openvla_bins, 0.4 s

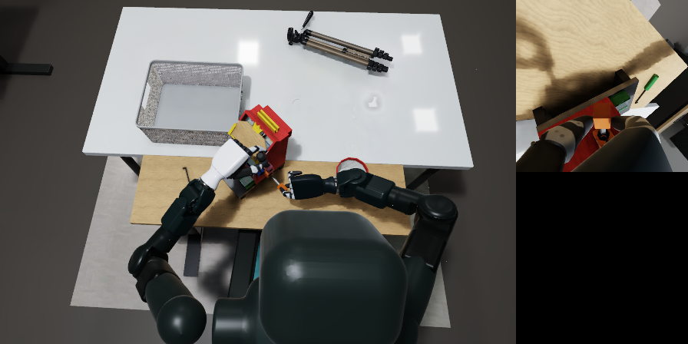R 82 51 1090, -66 9 74, -69 30 -66, 16, tips -31 64 213, -23 97 206, -28 67 143, -46 80 131, -69 90 130. L 25 -46 959, 94 -17 28, -5 -92 -38, 22, tips 8 72 218, 2 115 214, 16 73 152, 34 84 140, 58 94 142. Camera 1137, -1 -39 -92

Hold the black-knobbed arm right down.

128 128 128 128 128 128 0 128 128 128 128 128 128 128 128 128 128 128 128 128 128 128 113 142 133 136 138 124 0 128 128 128 128 127 128 128 128 128 128 128 128 128 128 128
